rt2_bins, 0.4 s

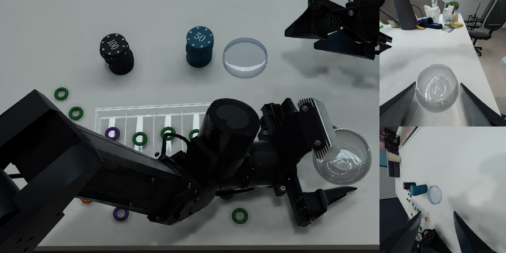R 452 -118 63, 22 69 -69, 13 -72 -68, 62. L 288 -143 20, 19 -92 -35, -98 -20 0, 87. Camera 5 3 685, 45 6 -89, 0 -100 -7

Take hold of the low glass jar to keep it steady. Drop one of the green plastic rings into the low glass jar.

0 111 105 140 131 83 165 41 122 151 158 147 128 120 0
